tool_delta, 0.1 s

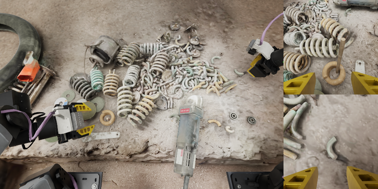R 450 514 379, -26 92 28, 58 -8 81, 34. L -160 458 146, 79 50 37, 26 27 -93, 44. Camera 582, 0 89 45, 100 0 0

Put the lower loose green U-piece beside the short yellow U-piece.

R499500502500499500499 L500500500500500500501
